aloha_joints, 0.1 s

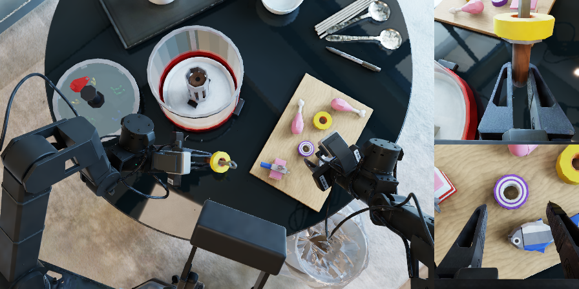R joints 14 107 -65 -12 19 -40, 439 -160 51, 37 53 -77, 83 -56 1, 55. L joints -24 107 -28 -68 -36 48, 332 76 100, 34 -85 -39, -94 -28 -21, 15. Camera 239 19 960, 15 6 -99, 34 -94 0
[-0.412, 1.875, -0.486, -1.189, -0.631, 0.832, 0.15, 0.251, 1.869, -1.128, -0.217, 0.339, -0.700, 0.55]

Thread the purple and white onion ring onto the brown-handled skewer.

[-0.412, 1.867, -0.486, -1.191, -0.628, 0.836, 0.00, 0.273, 1.912, -1.142, -0.242, 0.332, -0.688, 0.56]
